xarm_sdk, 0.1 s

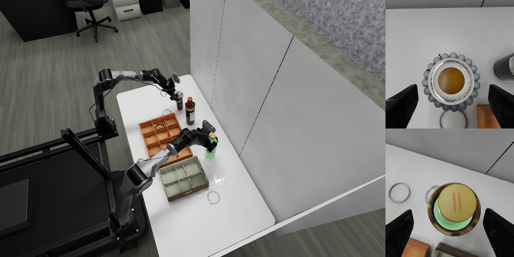R 519 -102 211, 59 23 -78, 36 -93 0, 81. L 469 312 155, 45 1 -89, 1 -100 -1, 82. Camera 246 -579 1133, 20 52 -83, 93 -36 0
right.set_servo_cartesian([519.0, -102.4, 210.7, -179.9, -38.9, 20.9])
right.set_gripper_position(691)
left.set_servo_cartesian([469.1, 312.2, 154.8, -179.5, -26.8, 0.5])
left.set_gripper_position(697)

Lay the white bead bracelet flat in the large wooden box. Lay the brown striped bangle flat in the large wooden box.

right.set_servo_cartesian([529.9, -103.4, 213.6, -180.2, -40.2, 20.9])
right.set_gripper_position(695)
left.set_servo_cartesian([481.5, 314.1, 157.9, -180.1, -28.2, 1.3])
left.set_gripper_position(700)
